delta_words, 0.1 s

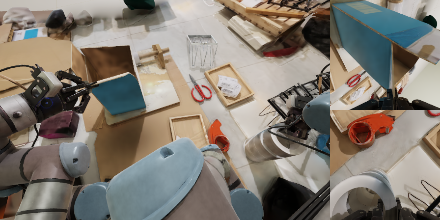R 431 556 181, -1 100 0, 32 1 95, 21. L -236 395 273, 52 48 71, -25 -70 67, 3. Camera 760, -2 91 42, 100 3 0

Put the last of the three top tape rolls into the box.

R up 4 tipaway 0 close 21 L right 0 close 3
